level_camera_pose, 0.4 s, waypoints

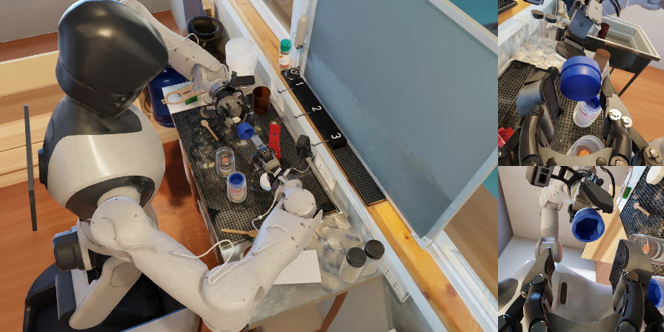R 25 845 744, -43 0 90, 23 97 11, 66. L -17 853 819, 44 7 -89, -85 -27 -44, 43. Camera 1082, 0 78 62, 100 0 0
R506711436457500590523597511066 L496713455544507411415473456043

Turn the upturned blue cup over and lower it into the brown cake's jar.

R506711436457500590523597511067 L497712453544501410414473457000
